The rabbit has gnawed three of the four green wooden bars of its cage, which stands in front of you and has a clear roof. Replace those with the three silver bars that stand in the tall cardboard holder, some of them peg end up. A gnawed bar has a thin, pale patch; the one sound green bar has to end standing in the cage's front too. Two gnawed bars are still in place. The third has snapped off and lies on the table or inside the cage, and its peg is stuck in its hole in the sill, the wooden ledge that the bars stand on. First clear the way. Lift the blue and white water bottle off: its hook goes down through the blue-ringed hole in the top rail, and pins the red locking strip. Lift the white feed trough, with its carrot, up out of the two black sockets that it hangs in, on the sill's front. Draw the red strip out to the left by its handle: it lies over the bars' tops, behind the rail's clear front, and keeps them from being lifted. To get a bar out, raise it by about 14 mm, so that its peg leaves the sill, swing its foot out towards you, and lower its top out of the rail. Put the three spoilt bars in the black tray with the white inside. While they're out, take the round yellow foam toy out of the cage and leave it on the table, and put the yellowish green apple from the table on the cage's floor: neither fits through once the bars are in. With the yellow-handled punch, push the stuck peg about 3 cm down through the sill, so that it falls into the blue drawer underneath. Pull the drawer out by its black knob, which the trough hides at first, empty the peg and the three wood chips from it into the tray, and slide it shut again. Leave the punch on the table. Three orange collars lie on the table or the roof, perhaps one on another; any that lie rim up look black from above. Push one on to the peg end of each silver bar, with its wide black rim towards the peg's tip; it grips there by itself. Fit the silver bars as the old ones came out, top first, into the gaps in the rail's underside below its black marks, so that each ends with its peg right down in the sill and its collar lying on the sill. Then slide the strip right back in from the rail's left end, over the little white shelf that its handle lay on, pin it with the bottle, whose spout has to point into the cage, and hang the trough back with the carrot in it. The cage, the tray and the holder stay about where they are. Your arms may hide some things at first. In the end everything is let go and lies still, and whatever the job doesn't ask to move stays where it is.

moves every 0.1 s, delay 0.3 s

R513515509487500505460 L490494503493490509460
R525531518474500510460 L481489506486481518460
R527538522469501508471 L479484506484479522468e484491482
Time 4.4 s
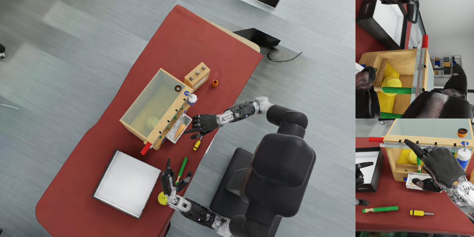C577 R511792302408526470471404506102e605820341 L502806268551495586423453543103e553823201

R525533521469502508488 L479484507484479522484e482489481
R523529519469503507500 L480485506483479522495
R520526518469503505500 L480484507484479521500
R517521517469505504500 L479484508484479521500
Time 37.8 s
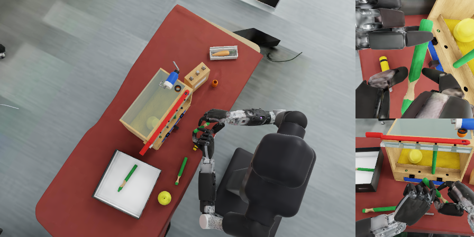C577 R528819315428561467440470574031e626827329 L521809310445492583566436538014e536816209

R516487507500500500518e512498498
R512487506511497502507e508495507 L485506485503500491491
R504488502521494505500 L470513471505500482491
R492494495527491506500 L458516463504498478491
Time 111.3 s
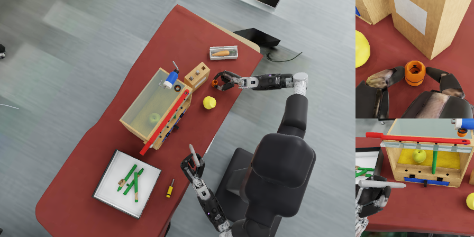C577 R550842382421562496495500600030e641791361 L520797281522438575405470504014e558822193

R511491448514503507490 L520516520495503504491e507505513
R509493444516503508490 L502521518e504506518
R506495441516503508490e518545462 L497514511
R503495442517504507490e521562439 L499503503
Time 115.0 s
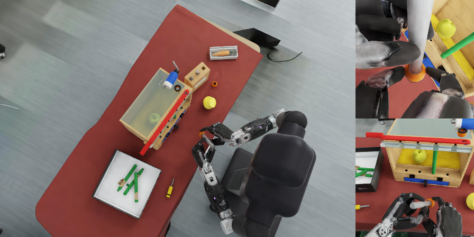C577 R530827308410542510481439577039e629826329 L534814300534456583410459515014e560826204

R526492535497495499500
R520490550497494498500 L485504504489497491491
R514489556496492497500 L469508508479494483491
R509485559497492496500 L464507508477494483491
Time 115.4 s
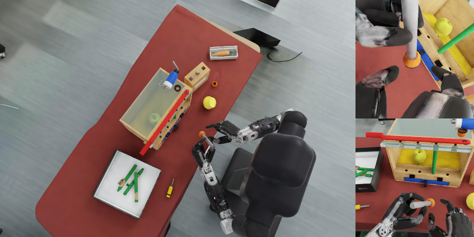C577 R539824312409542506478441578049e638822330 L534814300534456583410459515014e559825204

R505484559497493495500 L465506509477494483491
R499481559496494493500 L465505509478494483491
R495481559496495491500 L465505510478494483491
R489477557496496490500 L464504512478494484491
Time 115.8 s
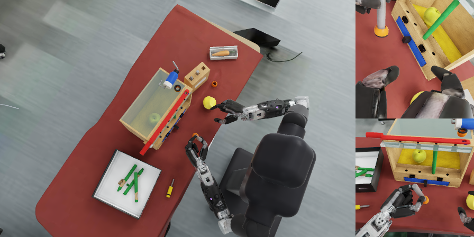C577 R544819335412546492466448578049e648809342 L522818303518477596402487515014e556825205

R486476556496498488500 L463503514480494485491
R482475556496500486500 L467500516488496490491
R480475556495501485500 L471496517495498496491
R479476555494502484500e461477525 L475496517
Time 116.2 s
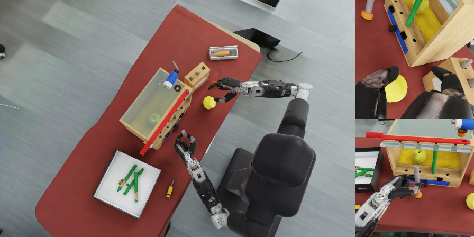C577 R541811358421558480452462579049e644799354 L506822307506509599402517505014e548823212

R479479555494504483500 L477496517
R480498531497504490500 L488497510
R482517508500502497500 L497497503
R490517498
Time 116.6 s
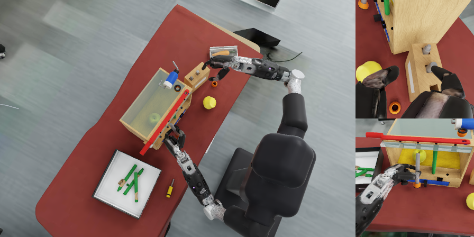C577 R534803381437573474446482582049e631790365 L494822314504518598403524500014e540818221

R497503500
hold
hold
hold
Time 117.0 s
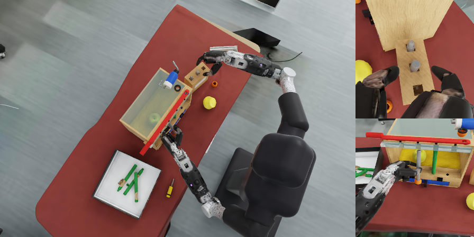C577 R528806385441577474447487584049e622790367 L492821316504517598403524500014e538817224

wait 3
L498495501
L497491502501500501491
L496489503502500503491
L495489502503500503491
L494490502503500505491
L495491503504500506491
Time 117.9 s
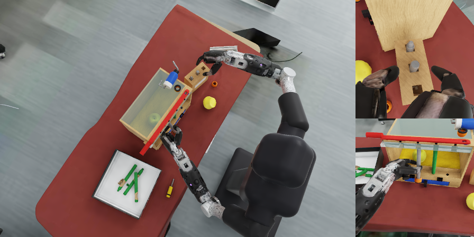C577 R528806385441576475447486584049e622789367 L492819316504516599403523501014e537816224

L494493504504500508491
L493494504505500509491
L493498504506500511491
L492501504507500512491
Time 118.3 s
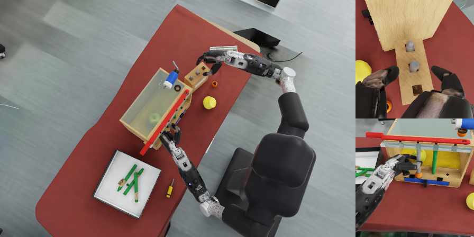C577 R528806385441576475447486584049e622789367 L490814318503510599401515502014e536815225

L495502503505500508491
L497504502502500504491
L499507501
L500509500
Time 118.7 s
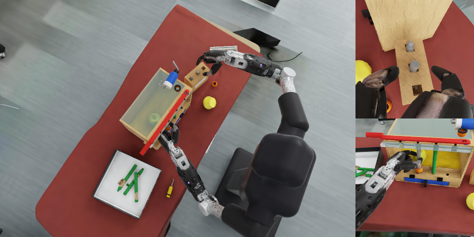C577 R528806385441576475447486584049e622789367 L487813319503501600400500503014e534814226

L500507500
L500504500
L500503500
L500503500
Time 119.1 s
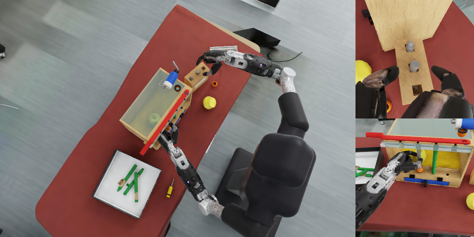C577 R528806385441576475447486584049e622789367 L486815320503499600400497503014e534814227

L500503500
L500503500
L500503500
hold
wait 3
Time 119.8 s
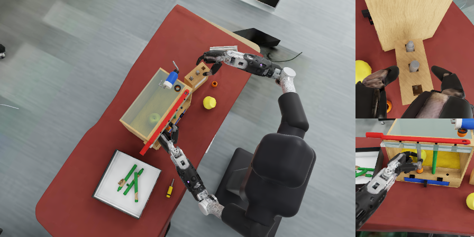C577 R528806385441576475447486584049e622789367 L486815320503500600400498503014e534814227

L500503499
L500506499
L500507500
L500508500
L500506500
L500505500
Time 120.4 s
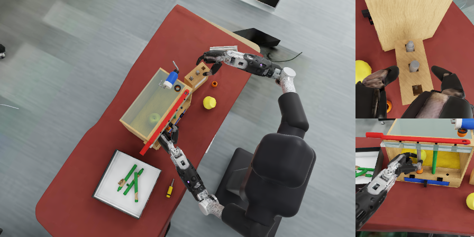C577 R528806385441576475447486584049e622789367 L486817320503500600400497503014e535814227

L500505499
L500505499
L500505499
L500505499
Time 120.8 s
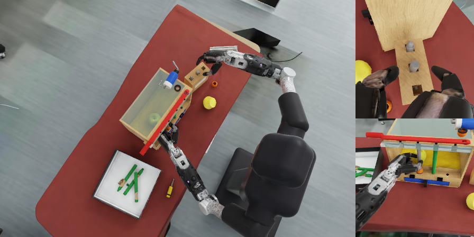C577 R528806385441576475447486584049e622790367 L486817320503499600400497503014e535814227

L500505499
L500505499
L500505499
L500505499
L500505499
L500505499
L500505499
R497505499500500500484 L500505499
R494510498500500500484 L500505499
R493513496499500500494 L500505499
R493512496 L500505499
R493512496 L500505499
R492512496 L500505499
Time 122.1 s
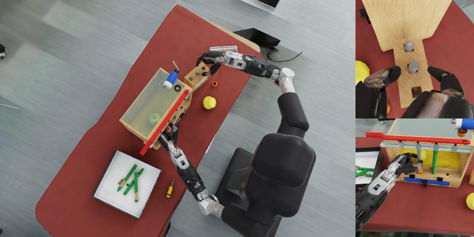C577 R526808385441577475448486584039e621791366 L486817320503499600400497503014e535814227

R495507497 L500505499
R499502498 L500505499
L500505499
L500505499
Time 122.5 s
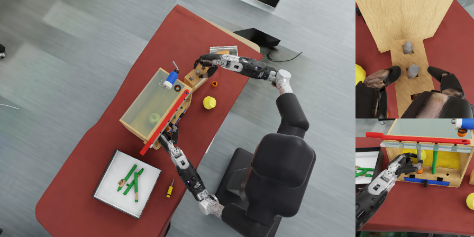C577 R524813384440576475448487584039e618793366 L486817320503499600400497503014e535814227

L500505499
L500505499
L500505499
L500505499
L500505499
L500505499
L500505499
L500505499
L500505499
R500501500500500500465 L500503500499500499529
R500501500500500500465 L500500500500500500529
R500500500500500500491 L500500489500500500515
R500500500500500499491 L500498478501500500505
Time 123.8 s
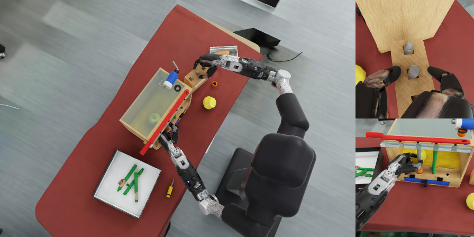C577 R524813384440576475448487584027e618793366 L486817320503499600400497503015e535814226

R500492500500500499491 L511498474500500505500
R500485500 L524495477500499510500
R499480501 L540492487500498516500
R499480501 L550490495500498520500
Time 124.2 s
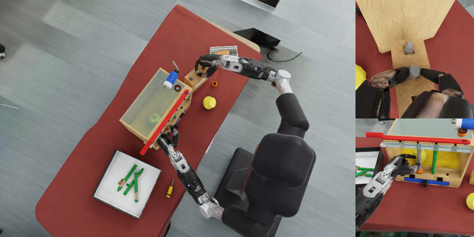C577 R524813384441577475447487584015e618793366 L487817314502499600400495502030e536816222

R499465501 L555489498501499520500
R499451501 L554489498500498521500
R499445502 L554489498500498521500
R500447501 L554488499501499520500
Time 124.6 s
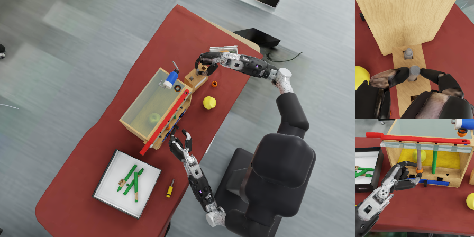C577 R524805384442577474447488584015e618790367 L504813310499499600405470499030e544821213

R500447501 L536492511500499513500
R499447501 L520495522500500507500e506503521
R506462489500495507491e510477503 L509496516501501503500e504502516
R514477477499489512491e525488501 L504498506
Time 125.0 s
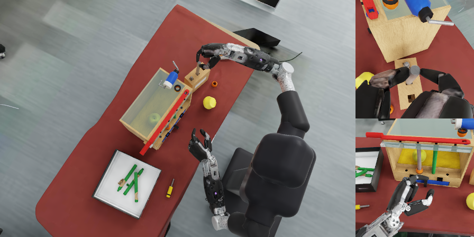C577 R524784384442577474447488584015e617781370 L525809310495499600418443496030e550823209

R521501467498484515491
R523512459496481519491 L501498500
R523518455493481518491
R522517454492481519491
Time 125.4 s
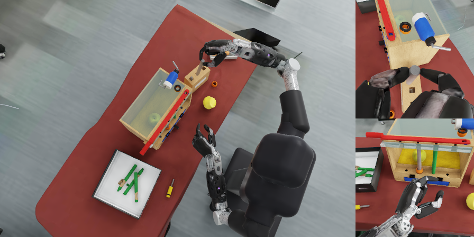C577 R527771376436568465439482577015e621775370 L528809315495498600420440495030e551824213

R520517454491482519491
R519517454490483519491
R519518454489485519491
R519519454488486518491
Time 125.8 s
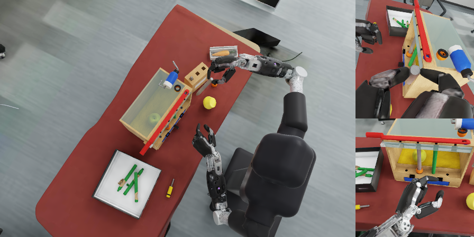C577 R536778357433544440426468559015e633787365 L528808315496498600420440495030e551824213

R511512473493492509491
R502503494498498502491
hold
hold
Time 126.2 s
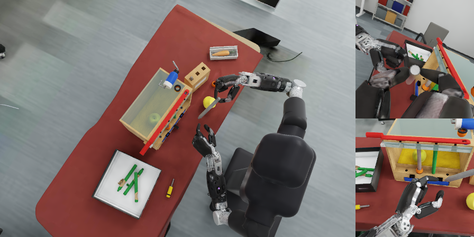C577 R544785338440516422424457549015e638801356 L528808315496498600420440496030e551824213

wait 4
L499500510
L498499520
L497497524501500501500
L497497524
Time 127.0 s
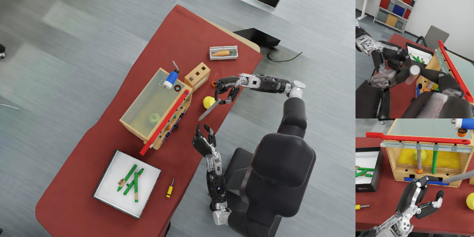C577 R544785338441515421424456549015e638802356 L528808315496498600420440496030e551824214

L498498514
L500498504
hold
hold
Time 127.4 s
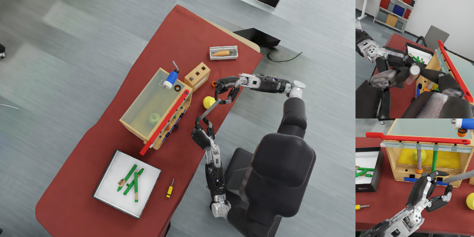C577 R544785338441515421424456549015e638802356 L527808324497498600420439496030e550823221

L499500500500500501465
L499500500500500501465
L499501500500500500491
L500501500500500500491
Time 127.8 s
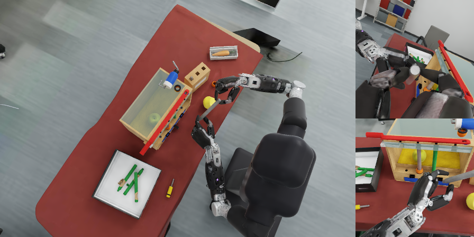C577 R544785338441515421424456549015e638802356 L527808324497497600421439496022e550823222

L500501500500500500491
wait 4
R500500500500500500529
R500500500500500500529
R497506500489498505517
R495513499477496510506
R493517497473495511500
